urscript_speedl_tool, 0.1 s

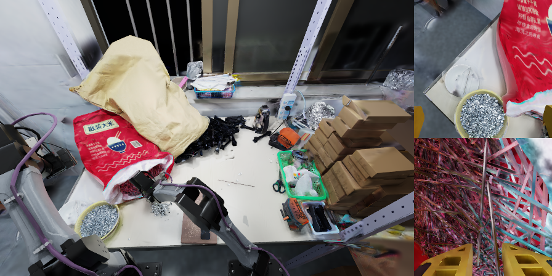R -315 798 437, -46 71 54, 48 70 -53, 20. L -502 472 312, -42 79 45, 72 0 69, 93. Camera 827, -1 72 69, 100 1 0

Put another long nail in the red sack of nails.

speedl(in_tool([0.031, 0.064, -0.202, -0.08, 0.04, -0.10]), a=5) # right
rq_move(200) # right
speedl(in_tool([0.000, 0.000, 0.000, 0.00, 0.00, 0.00]), a=5) # left
rq_move(0) # left
